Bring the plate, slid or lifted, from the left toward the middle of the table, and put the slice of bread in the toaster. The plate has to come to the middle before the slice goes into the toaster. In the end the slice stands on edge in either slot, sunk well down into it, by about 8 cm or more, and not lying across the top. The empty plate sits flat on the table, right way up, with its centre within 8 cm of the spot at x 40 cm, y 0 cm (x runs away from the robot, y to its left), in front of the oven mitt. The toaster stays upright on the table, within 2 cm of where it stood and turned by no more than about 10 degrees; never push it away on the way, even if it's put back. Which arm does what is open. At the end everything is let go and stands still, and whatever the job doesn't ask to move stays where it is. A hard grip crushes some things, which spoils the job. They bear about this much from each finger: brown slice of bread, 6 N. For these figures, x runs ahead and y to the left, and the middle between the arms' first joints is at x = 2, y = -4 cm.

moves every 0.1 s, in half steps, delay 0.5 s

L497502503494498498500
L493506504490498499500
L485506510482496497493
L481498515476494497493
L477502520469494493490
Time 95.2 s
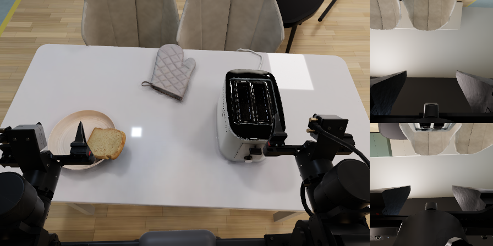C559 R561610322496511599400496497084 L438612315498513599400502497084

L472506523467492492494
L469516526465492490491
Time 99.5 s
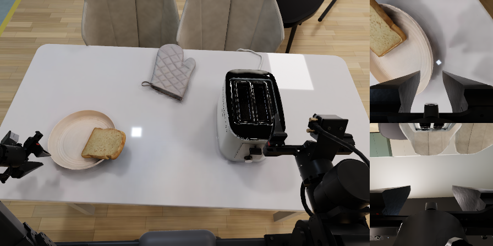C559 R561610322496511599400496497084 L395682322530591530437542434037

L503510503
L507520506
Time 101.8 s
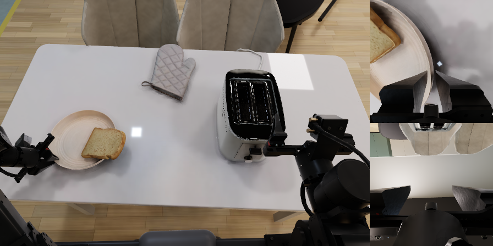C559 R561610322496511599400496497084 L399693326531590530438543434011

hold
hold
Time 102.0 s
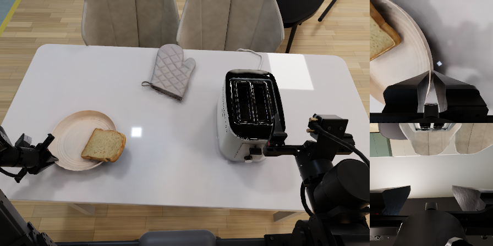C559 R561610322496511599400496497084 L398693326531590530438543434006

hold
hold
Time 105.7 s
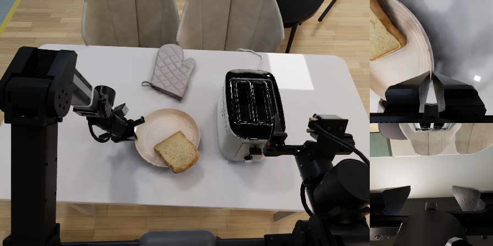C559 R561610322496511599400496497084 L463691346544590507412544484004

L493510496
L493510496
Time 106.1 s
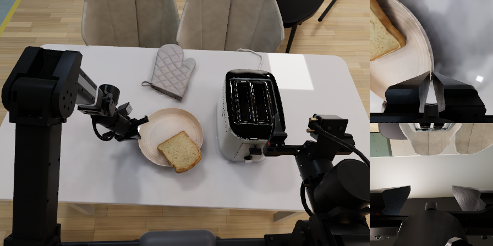C559 R561610322496511599400496497084 L465692347545589506412545486004

L493508496
L493508496
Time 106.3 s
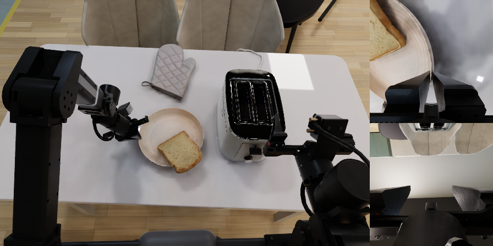C559 R561610322496511599400496497084 L465692347545589506412545486004

L493506496
L495506496
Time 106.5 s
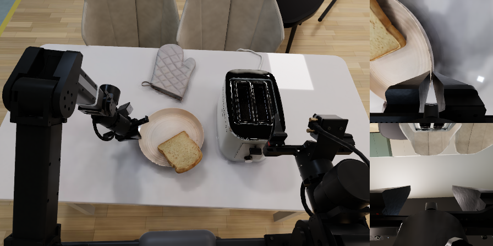C559 R561610322496511599400496497084 L465692347545589505412545486004

L495506496
L495504496
L494504498
L496502499
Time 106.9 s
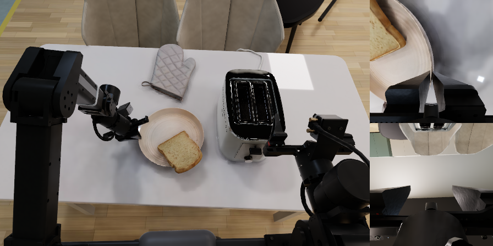C559 R561610322496511599400496497084 L465692347545589505412545487004

L497502497
hold
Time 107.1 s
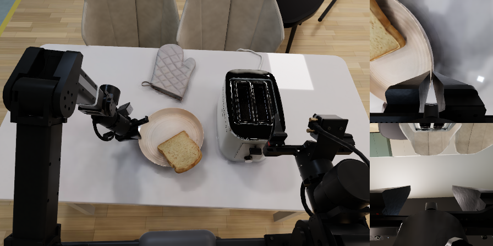C559 R561610322496511599400496497084 L465692347545589505412545487004

hold
hold
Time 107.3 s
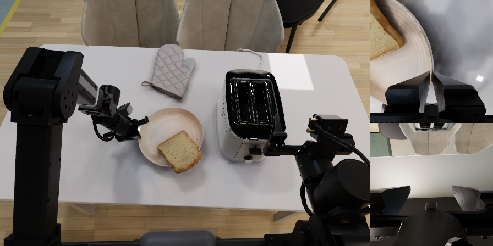C559 R561610322496511599400496497084 L465692347544589506412545487004

hold
hold
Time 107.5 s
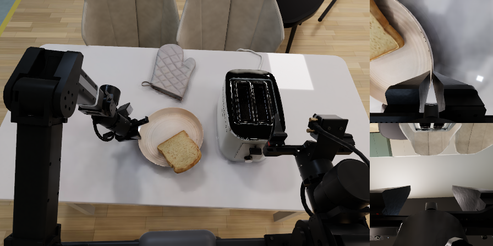C559 R561610322496511599400496497084 L465692347544590506411545487004

R495502503497498495500 L498500499499500502528
R490506505497496491500 L498500499499500502528
R481510513493490481495 L505494504499500496520
R475510520491486474495 L517486513503500488500
R467512526491482468493 L516486515505500489500
R463512527492480464495 L512490510504500493500
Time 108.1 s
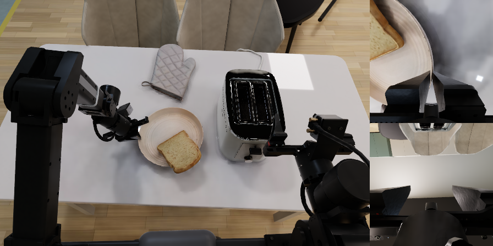C559 R561610322496511599400496496084 L464693346543590505411543487007

R463518527494480463493 L502484507
R461520526494480463495 L497478503
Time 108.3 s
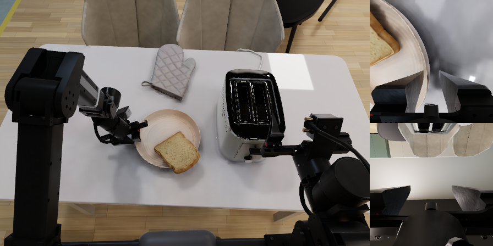C559 R559611322494514599400499494084 L462695344538592503409538485028

R459524525496478463494 L485464500
R459524525496478463500 L476452495
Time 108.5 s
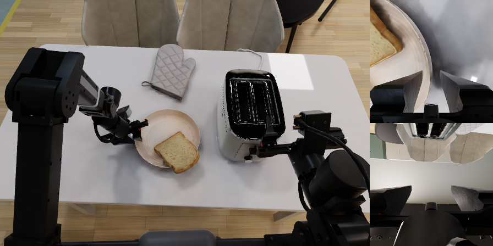C559 R558613324491518598401505490080 L463694345540592503409540486030

R458528521498478466493 L466442488
R459528519498478466495 L460438482
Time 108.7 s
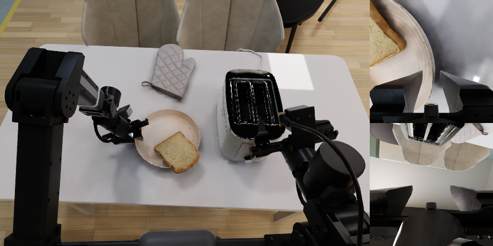C559 R553616326485525596403517481075 L464694345542591504410542486030

R473518513501486477500 L470456483
R476518512502486480500 L469460478
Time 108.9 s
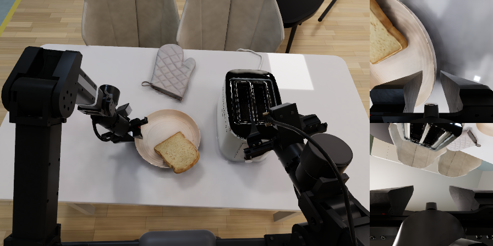C559 R549619328482530594408528473072 L464691346542591505410542486030

R472526510500484479500 L462456472
R471528508498484479500 L458452473
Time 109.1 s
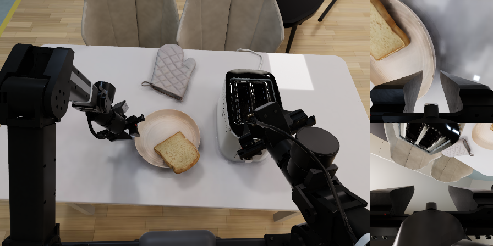C559 R546622330479534592412535467069 L462688346542591505411542486030

R467532507499482475492 L456452472
R463540506500480473492 L457450469
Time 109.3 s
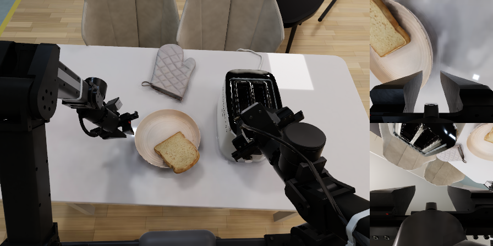C559 R542625331476538589419543460065 L458682345542591505411542486030

R472532504500484479495 L468462474
R470532502502482478495 L477472481
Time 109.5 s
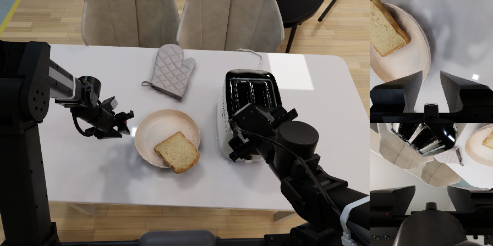C559 R539628332474541588426550455065 L454678342542591505411542486030

R463544499502478473500 L484478483
R458558494499472468494 L488484490
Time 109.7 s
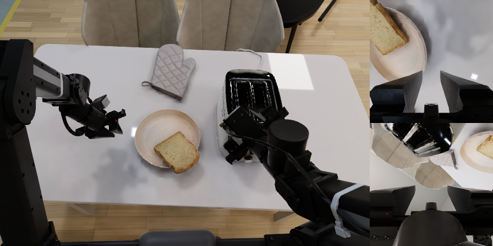C559 R536631333472544585432554450063 L450673340542591505411542486030

R457558491501472469500 L497492495
R460560486501472469493 L503496497
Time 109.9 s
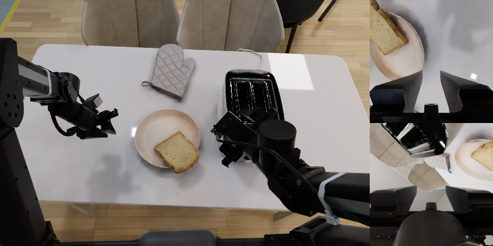C559 R532635333470547583440559445058 L445669338542591506411542486030

R463562483501470469494 L502496499
R478538489502482480500 L504496501
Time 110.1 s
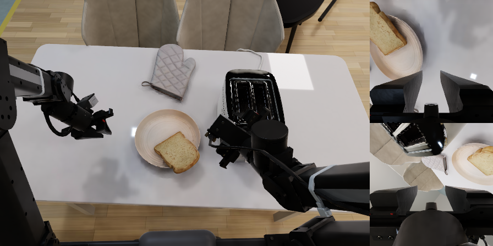C559 R529638333469550581448563442055 L443667336542591505411542486030

R479540485503482482500 L504496501
R475552478502476478500 L502496501
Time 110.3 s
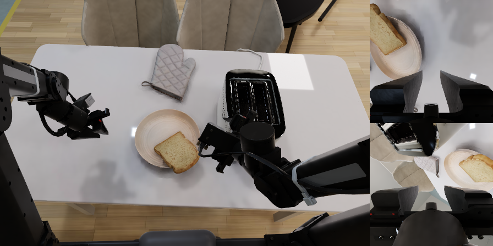C559 R525644332467554578460567437051 L442666336542591505411542486030

R483542480501482482500
R486542477501480482500
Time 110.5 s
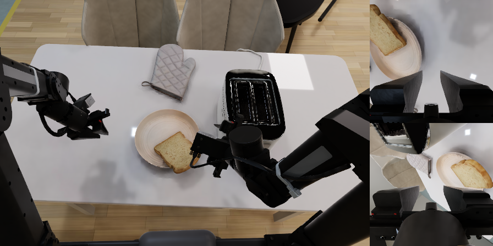C559 R521650331466558574473570434047 L442666336542591505411542486030

R483552472502476478500
R488544476501480482500
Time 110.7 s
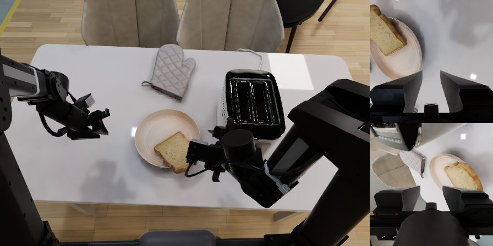C559 R519654329465560572482571432045 L442666335542590505411543486030

R491540474503482482500
R490542472503480482500
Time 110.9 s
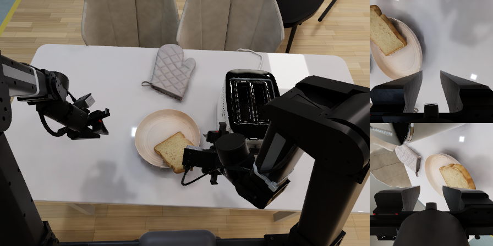C559 R516659328464562570492572432045 L442665335543590505411543486030

R492544471501480482500
R497536476500484485500
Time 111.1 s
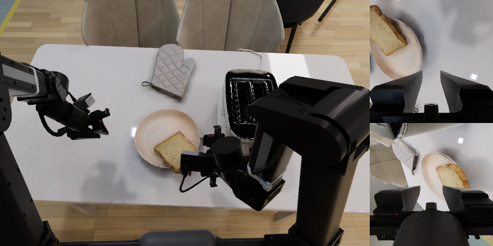C559 R515661327464562569497574432045 L442665335543590505411543486030

R498530479502486488500
R501528477502488488500
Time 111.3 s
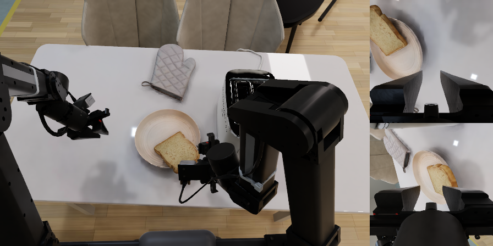C559 R513667324463566566510573433045 L442665336543590505411543486030

R501522482501490490500
R501518484500492492500
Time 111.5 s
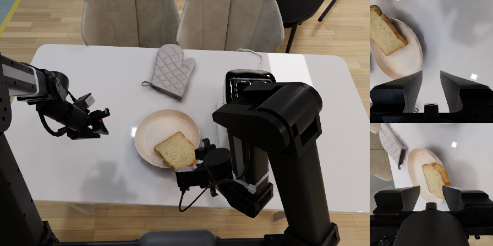C559 R512672321463567564518573434045 L442665336543590505411543486030

R502516486498494493500
R504516487498494493500
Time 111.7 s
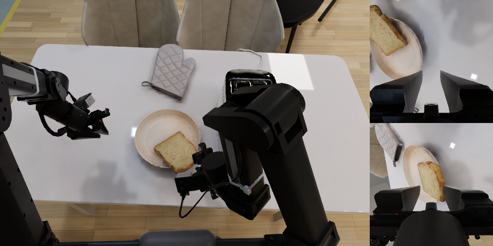C559 R512675320463569562525572435045 L442665336543590505411543486030

R504518487498494493500
R505518485498494493500
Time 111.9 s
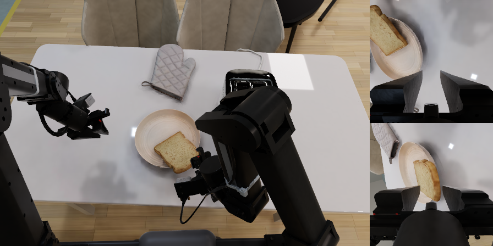C559 R511677318463569562530572437045 L442665336543590505411543486030

R504514487499494496500
R505510489
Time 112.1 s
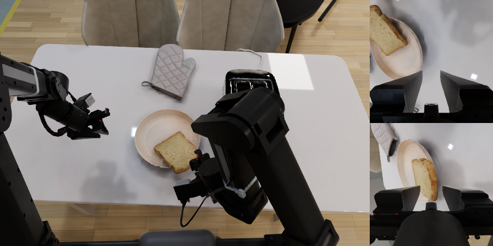C559 R511678317463570561532572438045 L442665336543590505411543486030

R504506493
R504504493
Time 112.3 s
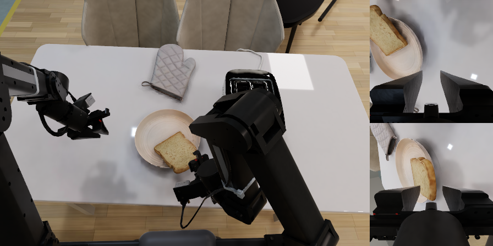C559 R511679316463570560535571439045 L442665336543590505411543486030

R504504493
R504504493
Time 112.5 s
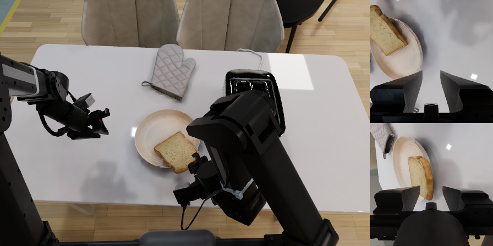C559 R510681316463571560537570439045 L442665336543590505411543486030

R504504493
R504504493
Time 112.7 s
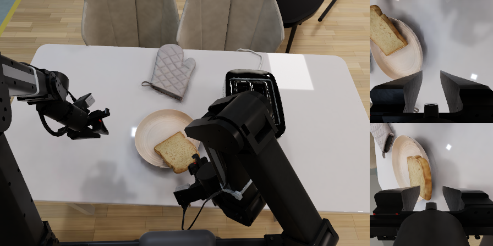C559 R510681315463571560538570440045 L442665336543590505411543486030

R504504495
R501502496
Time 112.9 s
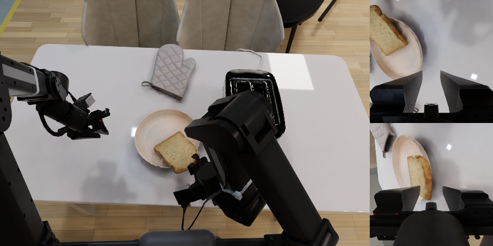C559 R510681315463571560538571440045 L443665336543590505411543486030

hold
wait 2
R492506512500498500500
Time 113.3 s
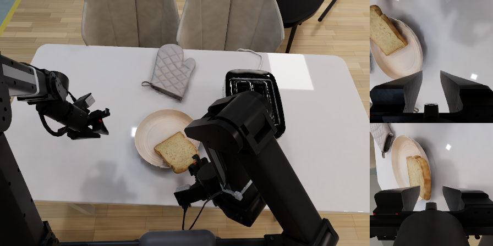C559 R511681315463571560538570440045 L443665336543590505411543486030

R482510524500496500500
R476520539499492498500
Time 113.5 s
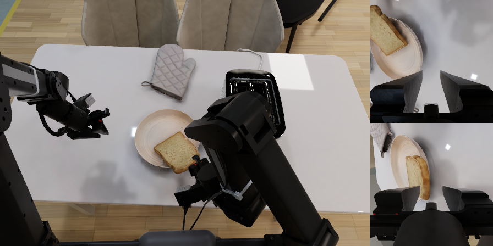C559 R511682315463572559539570440045 L443665336543590505411543486030

R472526544497490495500
R476526539499490496500
R481524528497490497500
R488498519497494497500
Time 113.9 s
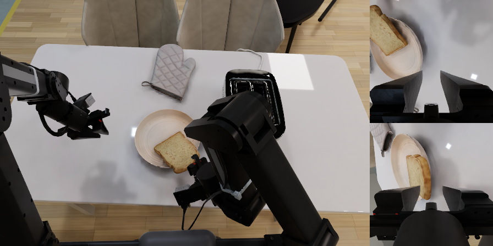C559 R510682315462571559538570440045 L443665336543590505411543486030

R489470517
R489460517499498498495
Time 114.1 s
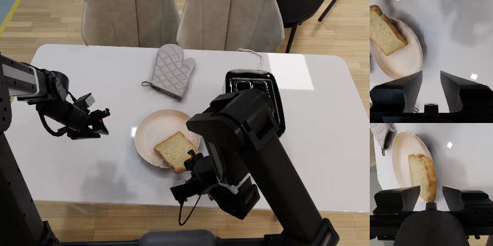C559 R507683320460571559539571441045 L443665336543590505411543486030

R489466517499498498495
R489472517497500495495
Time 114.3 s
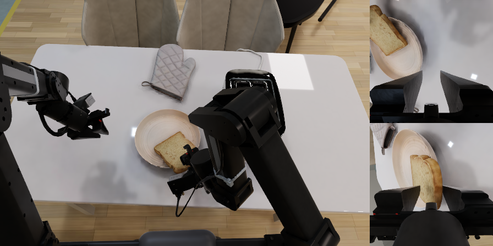C559 R504685324459571558541571442045 L443665336543590505411543486030

R486472519499500498495
R485474523499500498495
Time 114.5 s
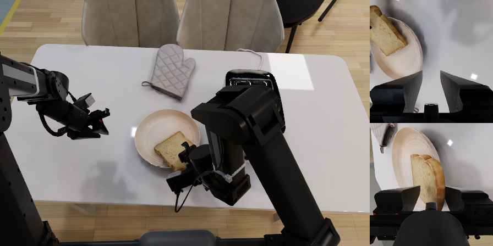C559 R503684326459571556542570442045 L443665336543590505411543486030

R484478525499500498495
R491488516497500495495
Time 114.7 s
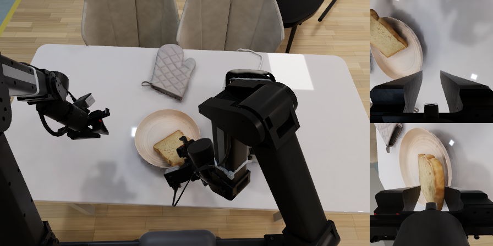C559 R501679328458571557542571443042 L443665336543590505411543486030

R501498504497500495495
R504506499499500498495
